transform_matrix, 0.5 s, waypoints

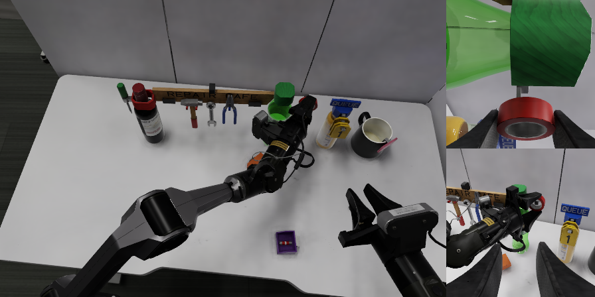R 237 -221 348, 89 37 -28, 37 -93 -5, 26. L 498 -152 224, 91 -42 0, 1 2 100, 43. Camera -4 -7 938, 46 5 -89, 12 -99 0
right matrix: 0.275 0.367 0.889 0.237 0.061 -0.929 0.365 -0.221 0.960 -0.046 -0.278 0.348; gripper: 0.026
left matrix: 0.425 0.005 0.905 0.498 0.905 0.019 -0.425 -0.152 -0.020 1.000 0.004 0.224; gripper: 0.043

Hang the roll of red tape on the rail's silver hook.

right matrix: 0.277 0.368 0.887 0.237 0.063 -0.929 0.366 -0.221 0.959 -0.045 -0.281 0.348
left matrix: 0.431 0.009 0.902 0.514 0.902 0.008 -0.431 -0.149 -0.011 1.000 -0.005 0.219; gripper: 0.032
